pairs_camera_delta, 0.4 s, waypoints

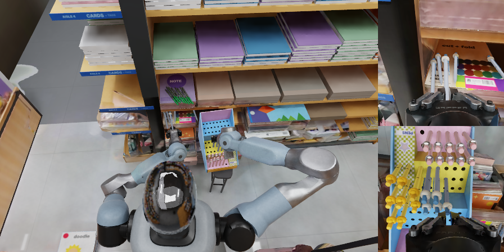R 148 62 1284, -12 -1 99, -98 16 -11, 10. L -104 6 1425, -16 -43 89, 98 -16 10, 9. Camera 1286, 0 -55 -83

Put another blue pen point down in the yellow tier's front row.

R: position x=-2 y=-12 z=-23 rotation rx=-0.8 ry=+0.3 rz=+0.4 grip=+14 | L: position x=+19 y=+29 z=-31 rotation rx=+13.0 ry=+4.6 rz=+6.0 grip=-9
